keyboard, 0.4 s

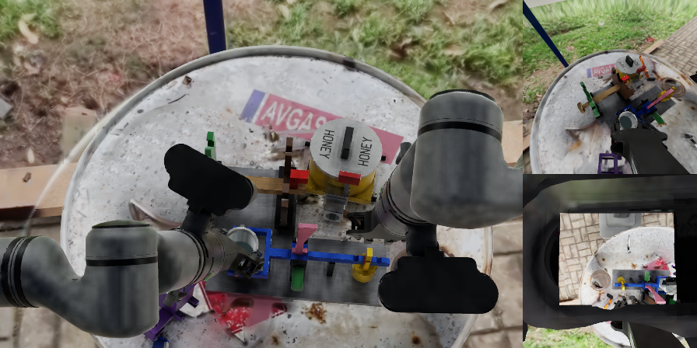R 139 689 323, 1 97 25, -100 0 5, 17. L -31 764 341, 24 86 44, 82 7 -57, 46. Camera 846, 0 86 51, 100 0 0

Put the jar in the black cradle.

L> f1 w1 j1 x45
